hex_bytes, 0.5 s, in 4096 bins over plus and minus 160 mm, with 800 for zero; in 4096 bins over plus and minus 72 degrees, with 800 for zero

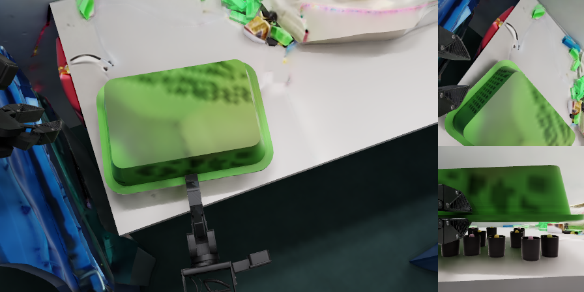R -55 949 235, -17 2 98, 0 100 -2, 10. L -303 773 301, 29 85 43, 82 2 -58, 37. Camera 1015, 0 95 31, 100 0 0

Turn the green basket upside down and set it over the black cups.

80098682D75C8037F7FFF800800800800800800A78
